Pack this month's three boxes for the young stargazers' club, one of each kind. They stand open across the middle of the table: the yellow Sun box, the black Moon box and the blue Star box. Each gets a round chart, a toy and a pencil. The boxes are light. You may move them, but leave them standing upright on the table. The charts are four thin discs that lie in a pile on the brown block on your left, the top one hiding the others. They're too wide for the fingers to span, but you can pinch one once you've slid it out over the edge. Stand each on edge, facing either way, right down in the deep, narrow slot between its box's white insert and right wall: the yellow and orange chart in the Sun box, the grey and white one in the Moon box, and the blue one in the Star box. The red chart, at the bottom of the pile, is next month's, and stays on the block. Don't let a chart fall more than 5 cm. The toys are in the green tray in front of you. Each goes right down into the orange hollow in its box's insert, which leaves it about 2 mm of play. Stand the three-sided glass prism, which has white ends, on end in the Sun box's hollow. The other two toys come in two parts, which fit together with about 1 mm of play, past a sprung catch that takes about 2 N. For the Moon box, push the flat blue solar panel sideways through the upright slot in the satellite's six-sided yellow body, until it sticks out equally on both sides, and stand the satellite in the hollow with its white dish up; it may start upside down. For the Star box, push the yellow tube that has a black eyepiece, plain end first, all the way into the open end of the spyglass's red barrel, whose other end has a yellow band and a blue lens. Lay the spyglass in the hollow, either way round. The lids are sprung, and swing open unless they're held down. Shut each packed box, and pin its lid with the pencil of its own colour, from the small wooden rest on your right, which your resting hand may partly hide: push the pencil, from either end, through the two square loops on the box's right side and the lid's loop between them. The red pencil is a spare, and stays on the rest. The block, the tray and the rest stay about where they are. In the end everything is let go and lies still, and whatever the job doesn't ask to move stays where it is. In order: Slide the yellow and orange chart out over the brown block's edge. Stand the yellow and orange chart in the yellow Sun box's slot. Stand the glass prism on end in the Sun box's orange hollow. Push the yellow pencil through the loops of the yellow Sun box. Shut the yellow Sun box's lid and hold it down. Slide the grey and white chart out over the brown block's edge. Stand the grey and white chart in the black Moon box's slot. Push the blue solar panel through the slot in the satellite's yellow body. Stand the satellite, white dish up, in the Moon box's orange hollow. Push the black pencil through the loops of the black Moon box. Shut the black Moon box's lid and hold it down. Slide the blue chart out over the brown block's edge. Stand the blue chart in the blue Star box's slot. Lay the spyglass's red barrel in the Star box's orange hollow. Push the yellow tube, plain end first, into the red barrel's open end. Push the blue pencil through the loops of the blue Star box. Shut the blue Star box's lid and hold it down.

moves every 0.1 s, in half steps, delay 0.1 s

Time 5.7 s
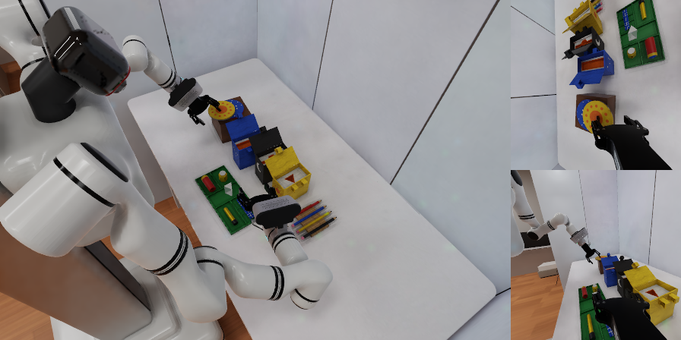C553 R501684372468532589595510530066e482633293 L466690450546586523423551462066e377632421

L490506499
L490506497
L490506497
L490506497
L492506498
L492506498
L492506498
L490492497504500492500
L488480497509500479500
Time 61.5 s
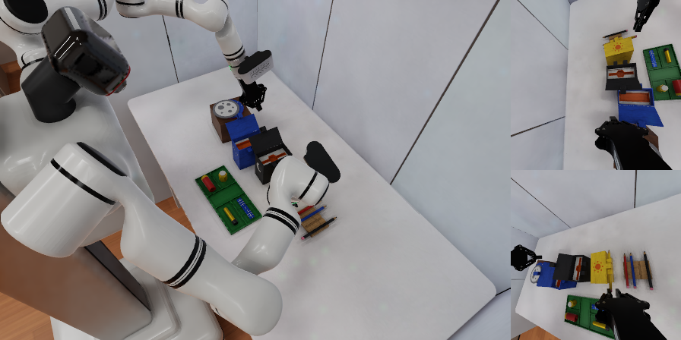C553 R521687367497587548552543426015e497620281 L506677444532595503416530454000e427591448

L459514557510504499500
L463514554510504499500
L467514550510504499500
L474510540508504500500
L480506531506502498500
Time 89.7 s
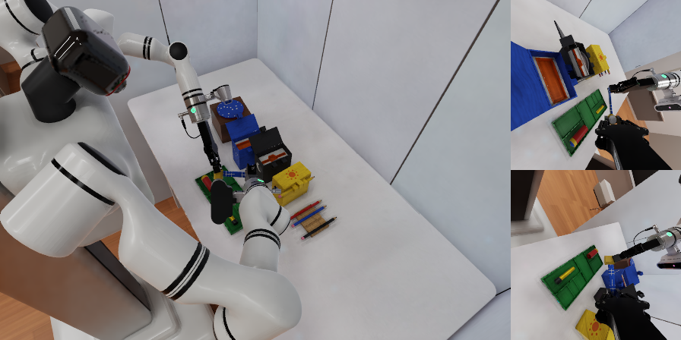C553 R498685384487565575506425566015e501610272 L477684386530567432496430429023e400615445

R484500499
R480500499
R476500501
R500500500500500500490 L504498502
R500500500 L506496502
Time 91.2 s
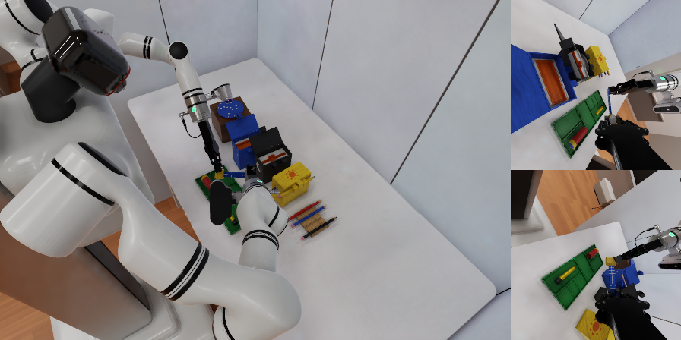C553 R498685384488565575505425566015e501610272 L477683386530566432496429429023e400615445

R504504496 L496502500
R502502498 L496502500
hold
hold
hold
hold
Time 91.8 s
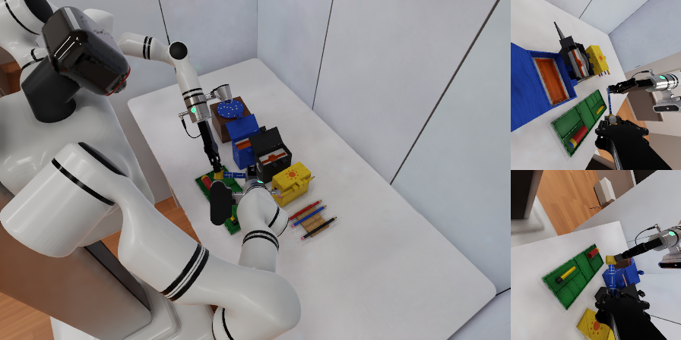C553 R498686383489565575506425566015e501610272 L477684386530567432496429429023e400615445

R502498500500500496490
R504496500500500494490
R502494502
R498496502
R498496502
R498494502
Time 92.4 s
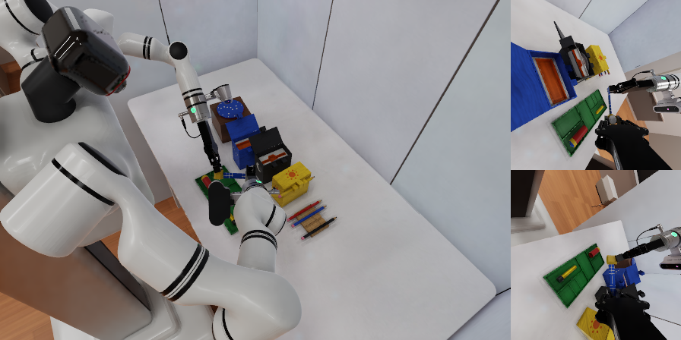C553 R498686383490566574503425567015e501610272 L477684386530567432496429429023e400615445

R498496500
R500498498
R500502500
R500502504
R500500506
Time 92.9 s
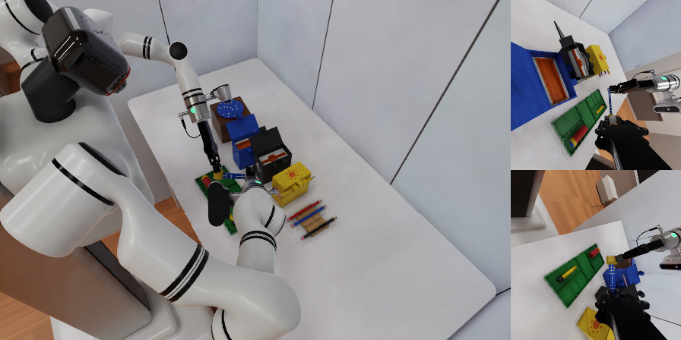C553 R498686383490566575503425566015e501610271 L477684386530567432496429429023e400615445

R498496508
R498494506
R498492502
R494494502
R490498503
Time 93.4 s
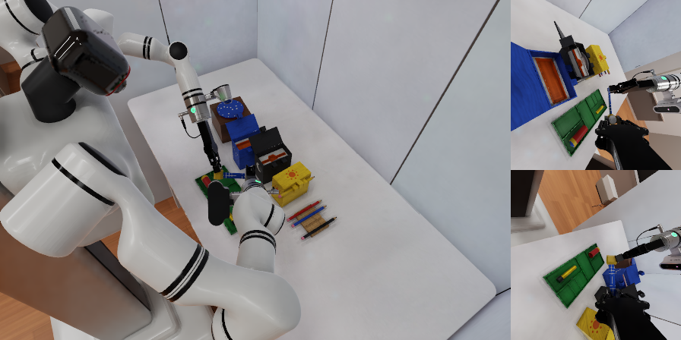C553 R498685383490566575503425566015e501610272 L477684386530567432496429429023e400615445

R486500503
R482498503
R478498503
R476498503 L504498500
R474498506 L506498500
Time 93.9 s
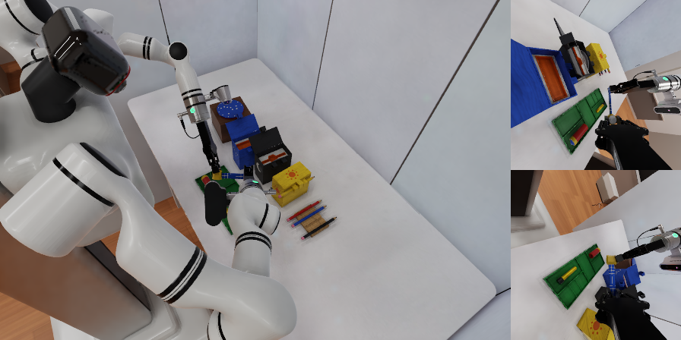C553 R497686383492566575503425567015e499611271 L476684386528567432496429429023e400615445

R500500500500500500490 L510496501
R500500500 L512494501
L512494501
R494500500 L508496502
R494500500 L508496502
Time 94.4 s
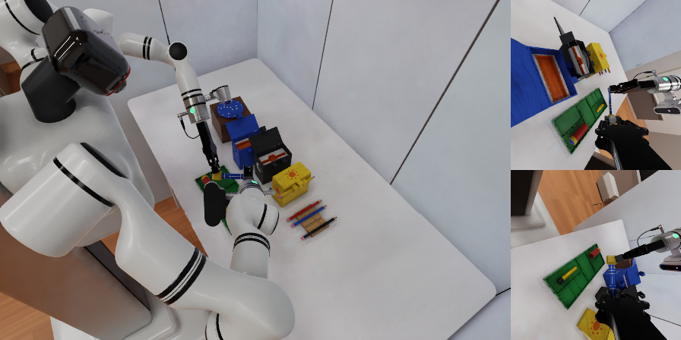C553 R497686383492566575503425566015e499611271 L476684386529567432496429429023e400615445

R494500500 L506496500
R494500500 L506498500
R492500500 L506498500
R498502502500500504490 L506498500
R502502502502502508490 L506498500
R502500502502502508490 L504498500
hold
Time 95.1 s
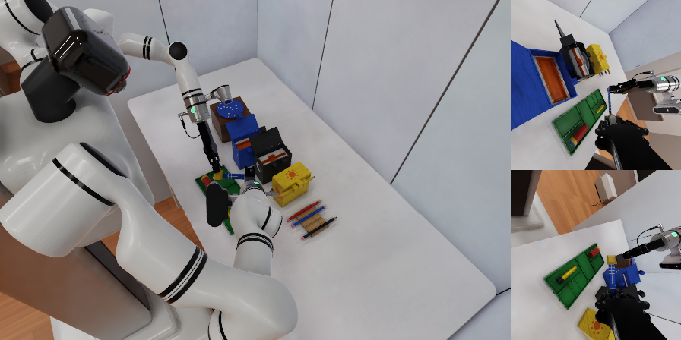C553 R498686383491565575505425566015e500611271 L477684386529567432496430429023e400615445

hold
R496498502
R496498502
R496500502
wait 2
R496498502
R496496504500498500490
R496492506500496498490
R494492504
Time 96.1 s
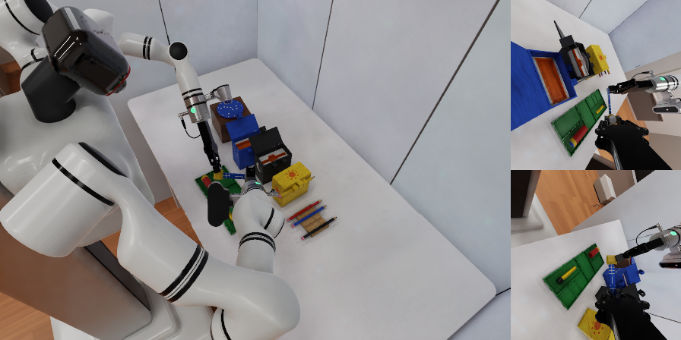C553 R498686383490565575505425566015e501610271 L477684386530567432496429429023e400616445

R494496502
R494498500
R494500498
R494500502
R494500504
R492498504
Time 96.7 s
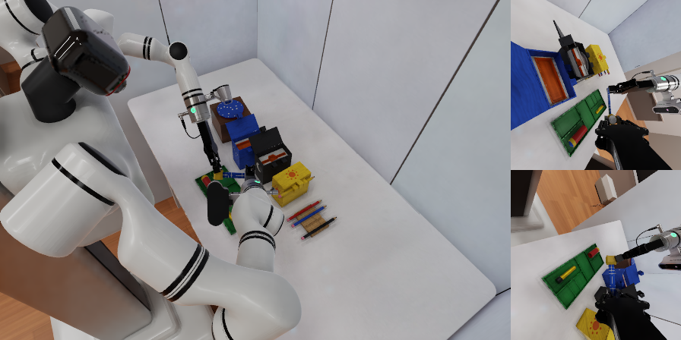C553 R497686383491565575504425566015e501610272 L477684386530567431496429429023e400616445

R494494504
R494492500
R492494498
R494500498
R504506496 L494504500
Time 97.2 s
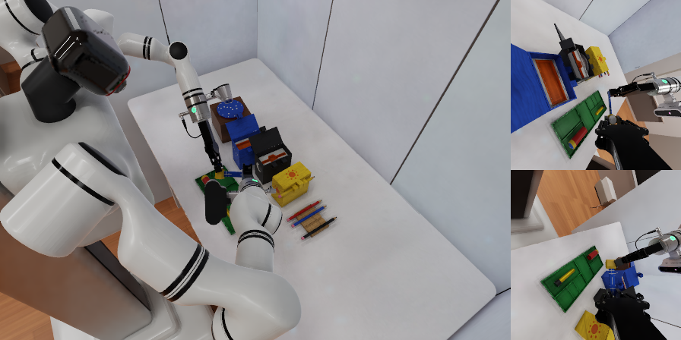C553 R496685384489565575504425566015e501610272 L478683386531566432496429430023e400616445

R502504500 L494502500
R500500500 L496502500
R494500500
R492500500
R490500503
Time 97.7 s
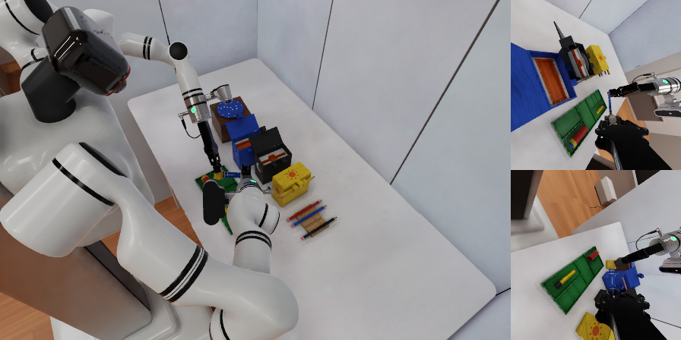C553 R494685384489565575504425566015e500611271 L477684386530567432496429429023e400616445

R492498500
R490498501
R492500500
R492500502
R492500500
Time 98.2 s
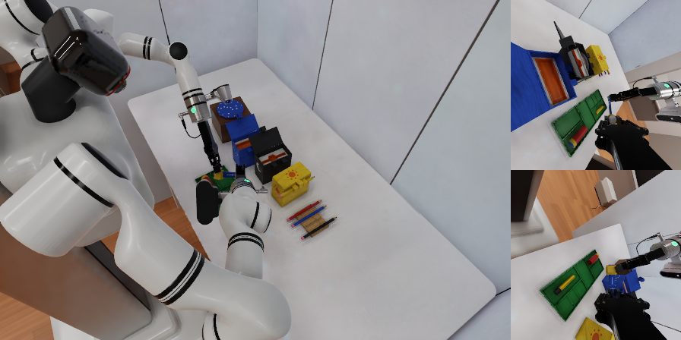C553 R491685384489565575504425566015e497613271 L477684386530567432496429429023e400616445

R490500501
R492500500
R492500500
R492498500
R492498500
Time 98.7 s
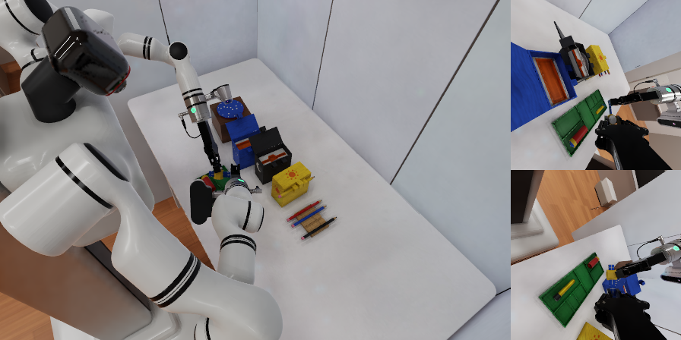C553 R487685384489565575504425566015e495616270 L477684386530567432496429429023e400616445

R492500502
R492500502
R492500500
R492498500
R494498500
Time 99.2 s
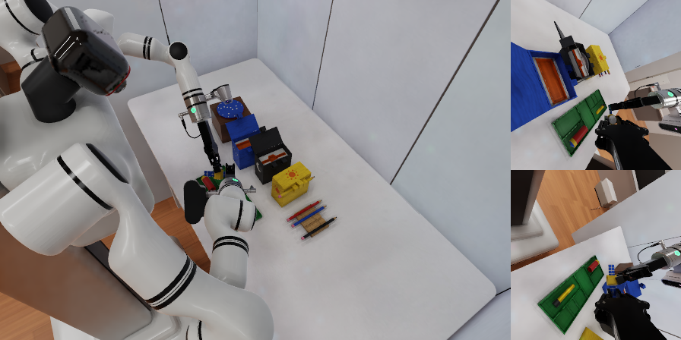C553 R484685384489565575504425566015e492618270 L477684386530567432496429429023e400616445

hold
R504500502
R506500502
R508500500
R508500500
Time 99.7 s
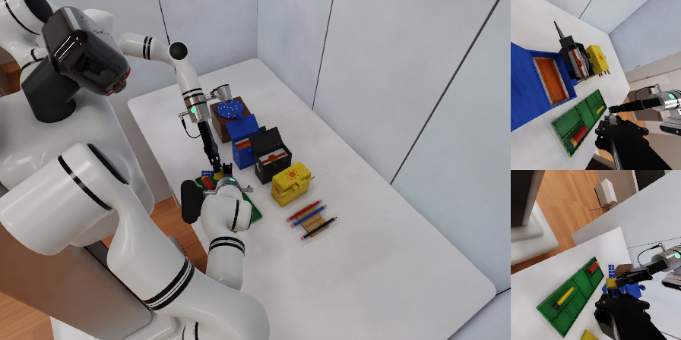C553 R483685385489565575504425566015e491619270 L477684386530567432496429429023e400616445

R508500500
R508500500
R506500500
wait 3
R504500500
R508500500498500498490
R506500500
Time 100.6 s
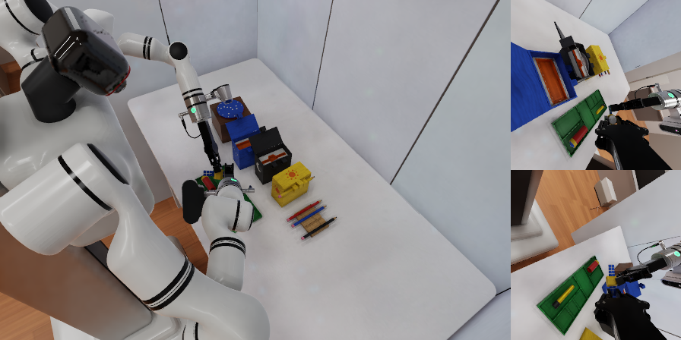C553 R484685384490565575504425566015e491619269 L477684386530567432496429429023e400616445

hold
hold
hold
R498498500500498500514
R498498500500498500510
R498498500500498500508
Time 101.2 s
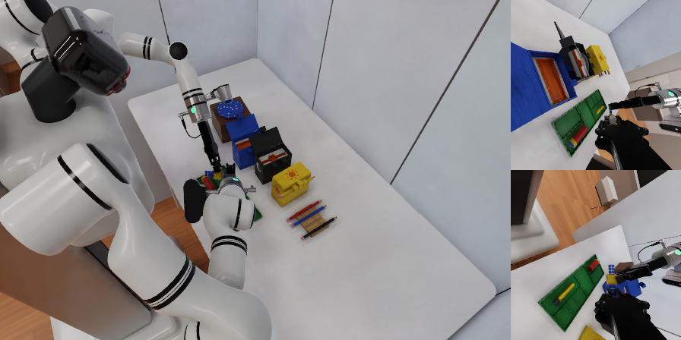C553 R485685384490566575504425566020e491619270 L477684386530567432496429429023e400616445

hold
hold
hold
R503480478
R505462456
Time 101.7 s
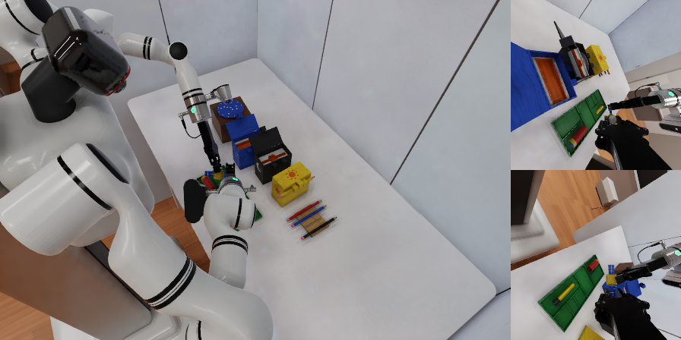C553 R484684384490566575503425566024e492618269 L477684386530567432496429429023e400615445

R509468455
R532498460495516508495 L519498509504494502490
R550520461491528519495 L535494520508488505490
R560532458489532523500 L546490523512488505490
R560532458491534523500 L544492525512488505490
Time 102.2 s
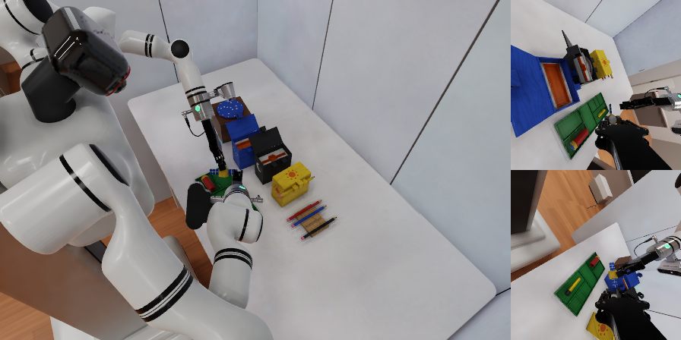C553 R491682374493568573517428568021e492612262 L481683388532570436503432427023e403614446

R558528462491534523500e485500485 L542492523512490505490
R554528463491534523500 L539492522512490505490
R546524467493534522500 L539492522512490505490
R540524467493532522500 L539494522512490505490
R538522472493532522500 L537494520514490503490
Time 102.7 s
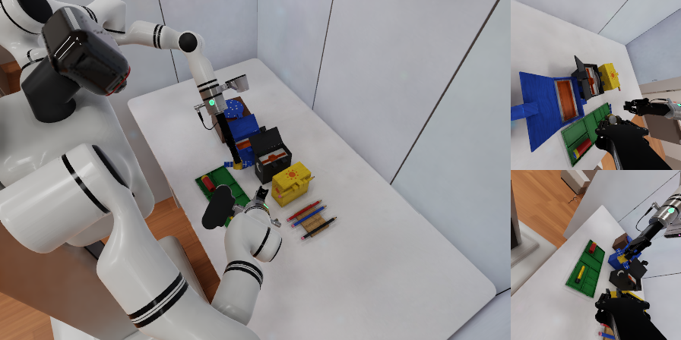C553 R505688366501572570549439562020e490611259 L491681393533578446515440422023e411609447

R538520472495534524500 L533494518514490503490
R533518476497534522500 L531494516514492503490
R531518476497534522500 L533494518516492503490
R527516478497532522500 L531494516516492503490
R529516478497534522500 L527496514518494503490
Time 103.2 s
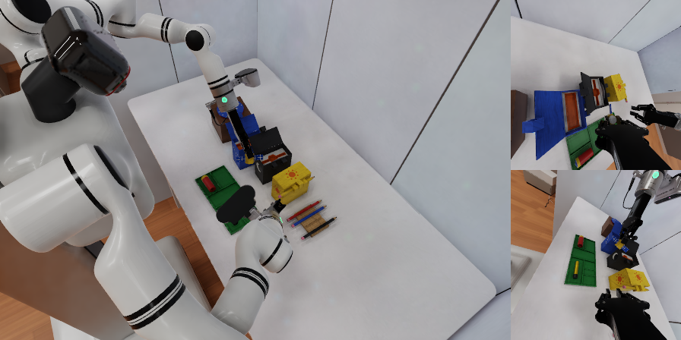C553 R514692360506574567576453545020e488612258 L500680398535585460525450417023e420604447

R527514478497534522500 L525496512518494505490
R527516478497534522500 L525494509516494503490
R527516478497534520500e486516505 L525496509516494503490
R525516478497532520500 L521498509518494503490
R523516481497532522500 L520496507518494503490
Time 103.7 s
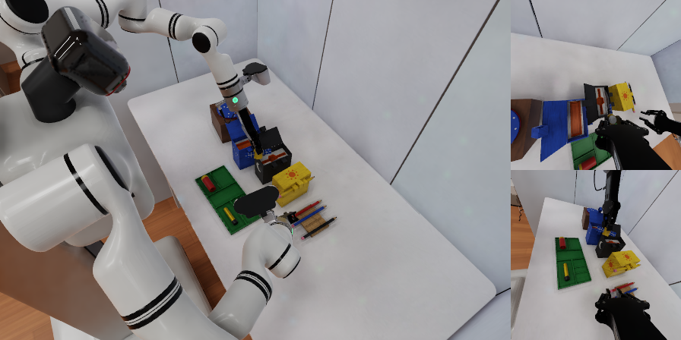C553 R521695355511577562593470520020e486614259 L506679402534591476534464413023e429598444

R523516483497534522500 L520498507518496503490
R521512487495534518500 L518498507518496503490
R519512487495532518500 L518498505518494503490
R517510491495532518500 L516498505518496503490
R519512491495534518500 L516498505518496503490
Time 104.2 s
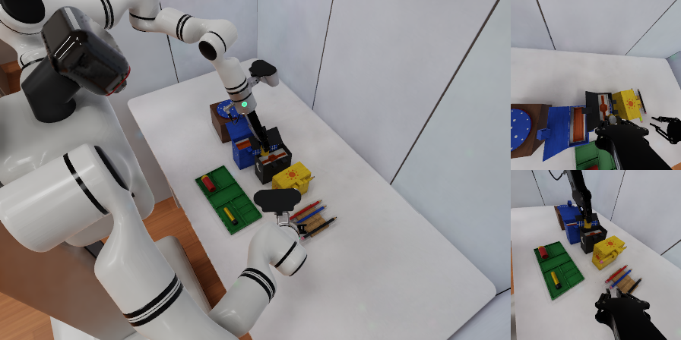C553 R527699350515582556599489490020e486617261 L510679404532594492540479411023e438594438

R518512493495532516500e495522522 L516498505516496503490
R516512493495532516500e495522524 L516498503516496501490
R510512495495534518500 L514498503516496501490
R510512495493534518500 L514498503514496503490
R510512497493534516500 L510502501510496503490
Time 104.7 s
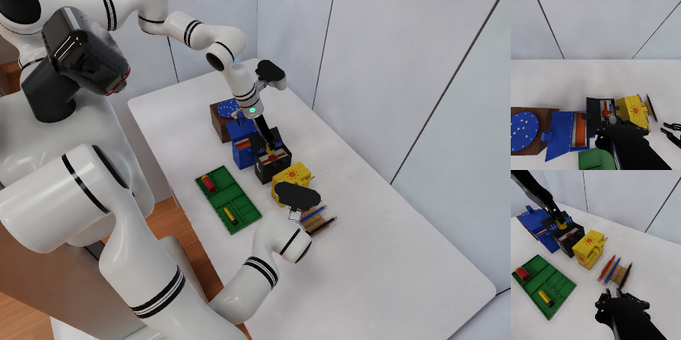C553 R531701348518587547591503460020e486621266 L514678406530595507545492411023e445592431

R510510497493532516500 L506508500508498502490
R510510497493532516500 L502512500
R512510497493534516500 L504510502504500502490
R506506500497518510500 L502506502
R504506500497516510500 L502506498502500500490
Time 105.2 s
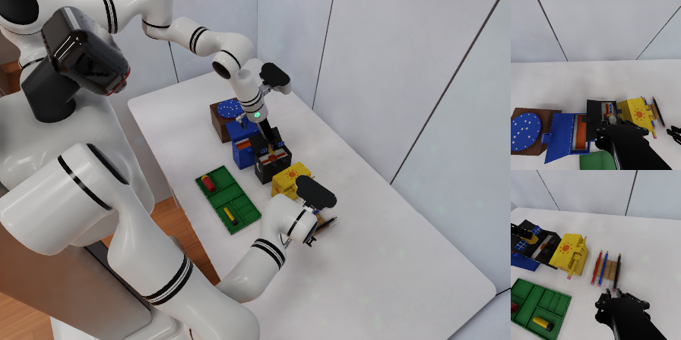C553 R534704347517591537575512435020e489623274 L516680406529595513546498411023e448592426

R506508498497522512500 L502508500504498500490
R506506500497522510500 L502508500
R506506498495520510500 L502506500
R506508498495522512500 L502508502502500502490
R508506500497524512500 L502508502504500502490
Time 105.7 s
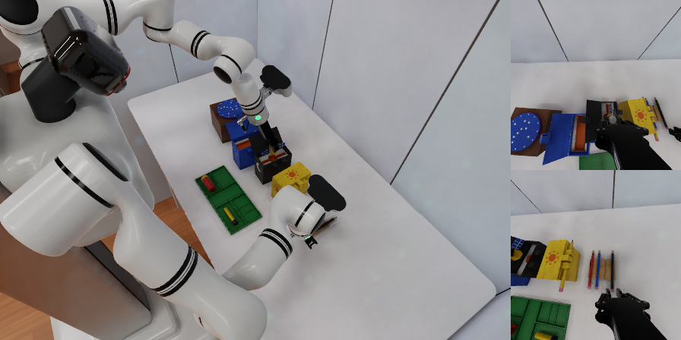C553 R536705346514594531560516422020e491623278 L516681407529595515547500412023e449592424

R502504500498512506500 L502504498
hold
Le498510500
Le496510500
L498504500
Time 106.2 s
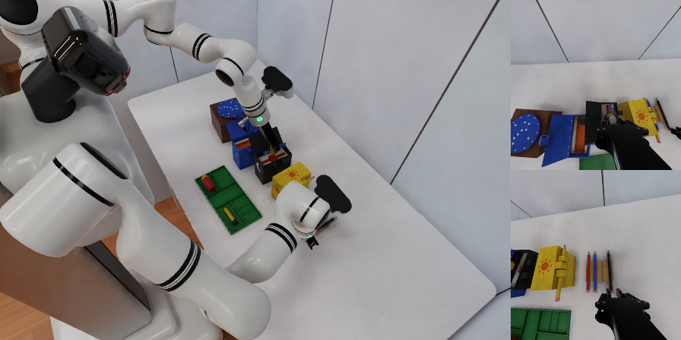C553 R537706346513595529553518417020e493623281 L517681407528594517547501412023e450593422

hold
hold
hold
hold
hold
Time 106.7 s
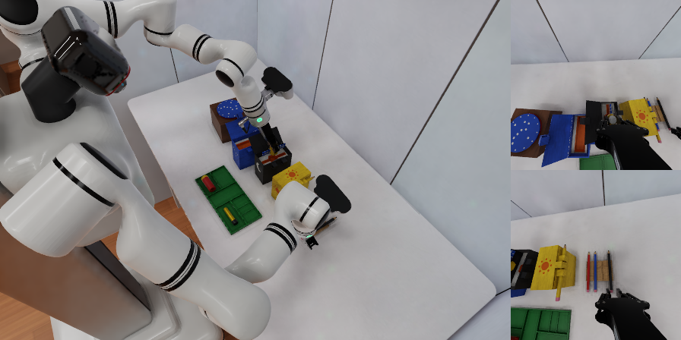C553 R537706346513595529553518417020e493623281 L517682407528595517547501412023e450594422

hold
R500502500 L500504500
R500504500 L500508500
R500504502 L500510498
R502504502 L500512498
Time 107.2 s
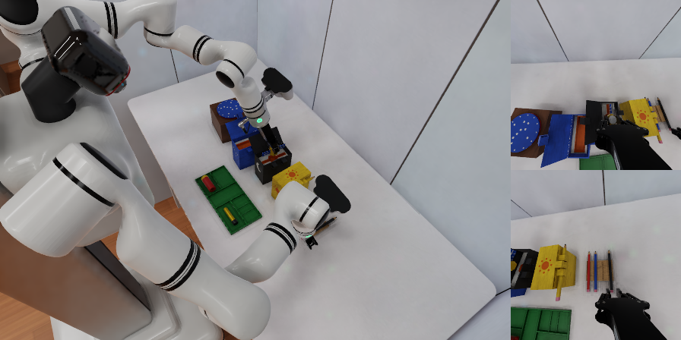C553 R536706346513595529553518417020e493623281 L517683407528595516547501412023e449594422

R502504502 L498512500
R502504502 L498512500
R502504504 L500512500
R502504504 L500512500
R502504504 L500512500
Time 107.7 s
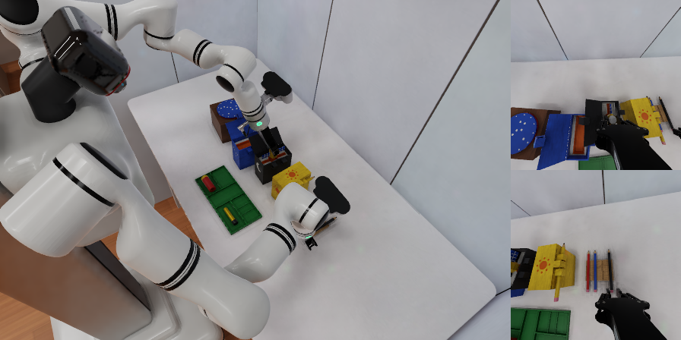C553 R536707346513595528553518417020e492624281 L517685407528595516547501412023e449596421

R502502504 L500508500
R502504504 L500508500
R504506506 L500510500
R504508506 L500512500
R504508506 L500512500
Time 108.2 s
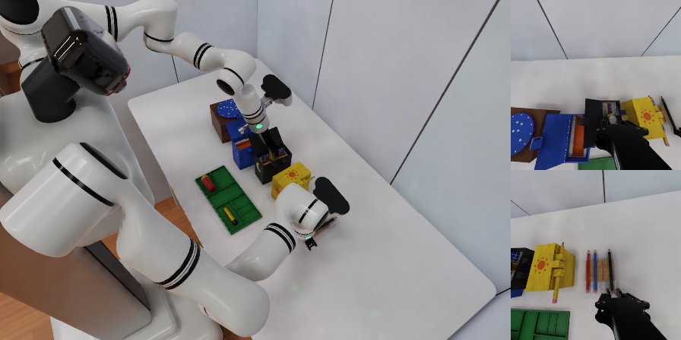C553 R536709346513595528553518417020e492624282 L517688407528595516548501412023e449597421

R502508504 L500512500
R502508506 L500512500
R504508506 L500512500
R504508506 L500512500
R502506504 L500508500
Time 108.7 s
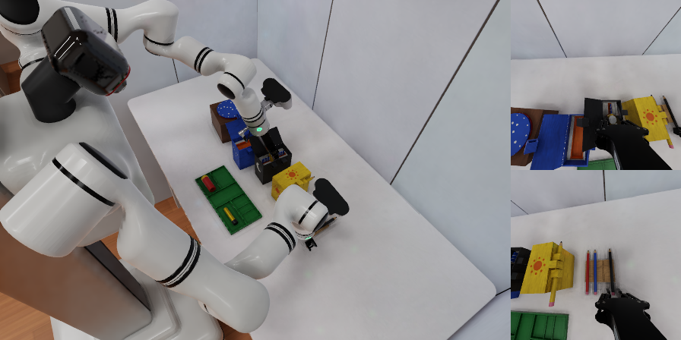C553 R537711347513595528553518417020e492624283 L517690407528595516547501412023e449598420

R502502504500500500479 L500504500
R502500502500500500479
R502500502500500500489
R502500502500500500493
R502498502500500500493
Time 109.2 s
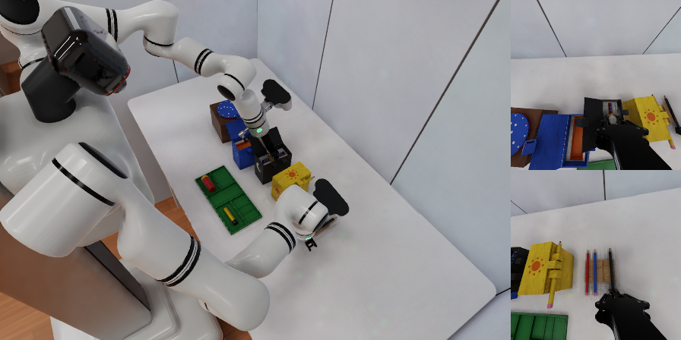C553 R537712347513595528553517417007e492625284 L517691407528595516547501412023e449599420

R502498502500500500493
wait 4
L500500500500500498514
L500500500500500498505
hold
hold
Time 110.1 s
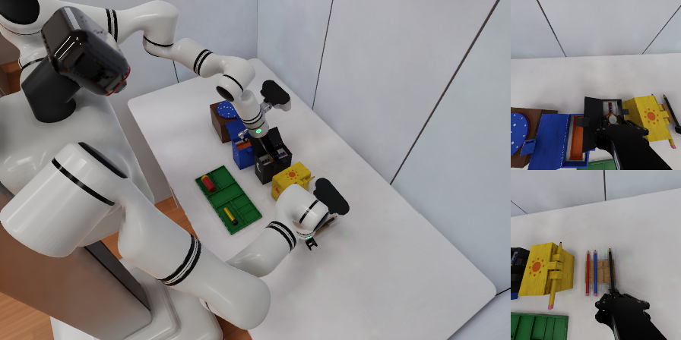C553 R537712348513595528553517417007e493624284 L517692406529594516547501412029e449599420

hold
hold
hold
R496472496 L500460500
R492444493 L500420500
R476442507502502498493 L499426510502510496472
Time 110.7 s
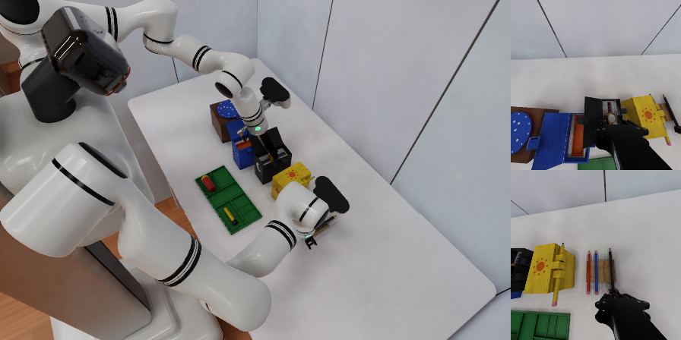C553 R536708348512595528553518417007e493624284 L516687406528595516547501412028e448597422

R459456521 L491454519502520492472
R448462531502500500493 L484472527502524492484
R467476522 L491484523502512496500
R469476522502500498493 L491482521502512496500
R460468527504502498493 L487476515502520492500
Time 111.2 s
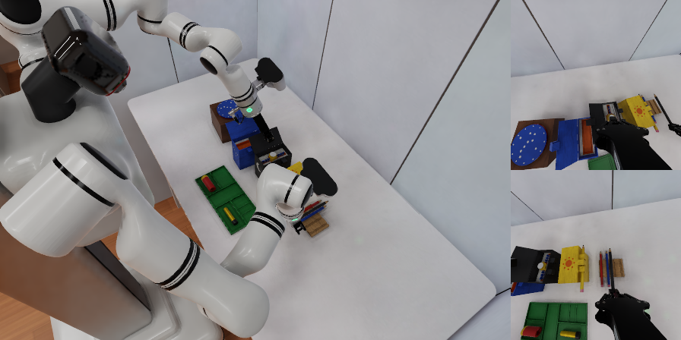C553 R528697353514595529552518416007e492624282 L515676409536593512533499406000e443592433

R446460539 L484472525501522490500e453498553
R467478520502502500493e487514515 L489484521500514496500
R470474526e487516521 L489482519498514496500
R460466531504502498493 L483476517498520492500
R448458541506500498493 L480474525500522492500
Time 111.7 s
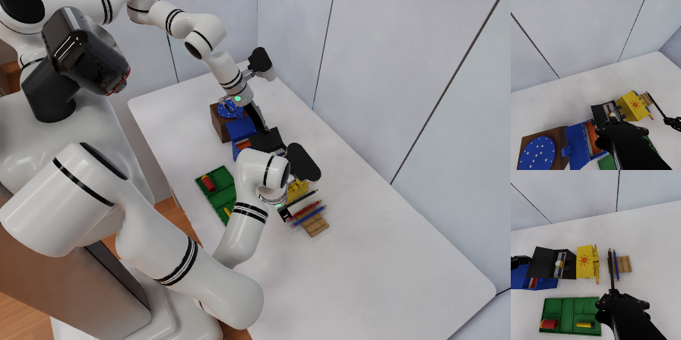C553 R519690359515594531550520416007e490627286 L511671412543590505515498401000e435591442

R444468539506500502493 L466482534494524496500
R440476542508500504493 L454484539488528497500
R456486529506500502493 L462492538492516498500
R458494527506502502493 L460506537490518501500
R452498527506502504493 L454516531484530501500
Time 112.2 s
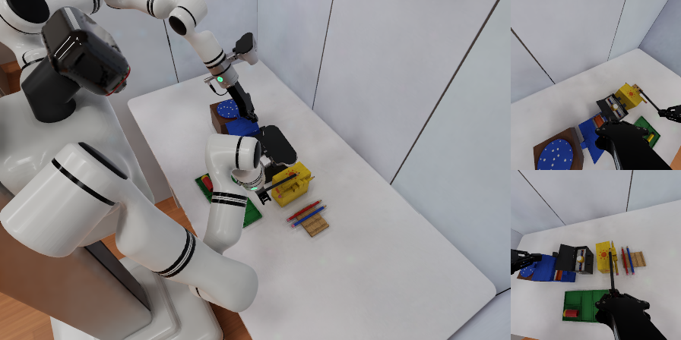C553 R507683367515592536549525417007e487630291 L503667419545588489491492401000e418588453

R444506530508500507493 L464530538488528497500
R451512525508502507493 L487530521491530491500
R457514521508502507493e491504491 L506532502495532486500
R459514521506502508493e499498488 L516532497497530484500
R469514514504500506493 L518532493499530482500
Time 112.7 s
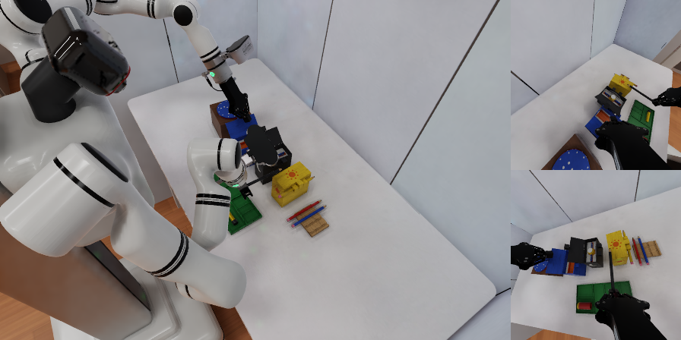C553 R495686374510591541547532418007e482633292 L499674425545584471460490409000e409594455

R475516512506500504493 L518532493499530482500
R467520512506502506493 L515532491499528486500
R463522514506502508493e491502485 L513528489497524488500
R465518514506502508493e501498486 L511520487497520490500
R484512507 L507512490498510494500
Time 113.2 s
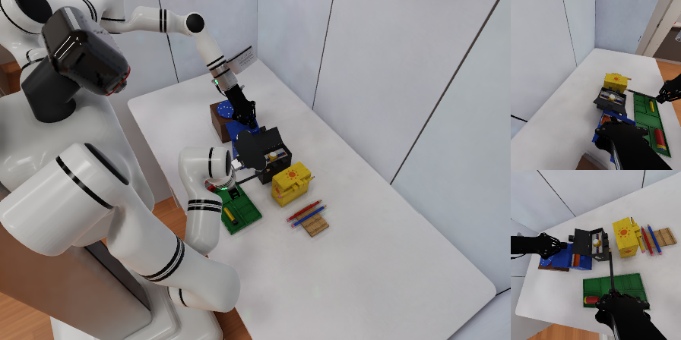C553 R486690377505589546544539419007e480633290 L503681425548578460437499422000e412603450

R498508508 L509510485
R507506512502502502493 L511514487498502500500
R505502514e520490499 L511514489
R503502512e524488499 L509510487
R504502508 L507508488500502498500
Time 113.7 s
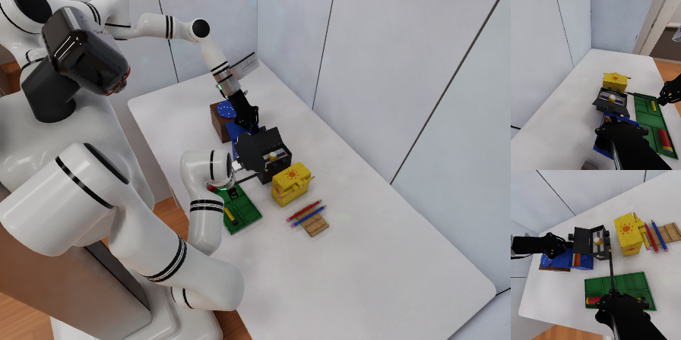C553 R486692379504588547543541419007e481632289 L505685423548577458434500425000e415606448

R504502508502500500493 L507508492
R502502508 L506510494
R502502508502500502493 L506510494
R502502506e516490499 L505508492
R502500506e516492499 L504504494
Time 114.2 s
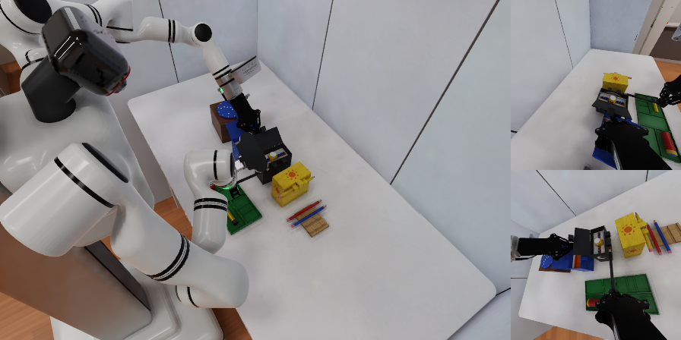C553 R487693381504588548543542420007e483632289 L506687422548577458434500425000e416607446

hold
hold
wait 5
R506500504 L500498500
R515500509 L502496498
R519498511 L504494496
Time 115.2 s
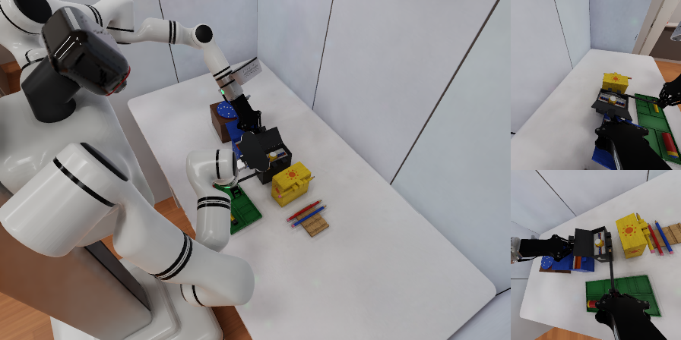C553 R488693382504588548543542420007e486630290 L507687421548577458434500425000e417608446

R517498511 L504492496500502500500
R510500507 L509480485
R504500504 L516468473
R502500502 L524470462
Re512492497 L526480460
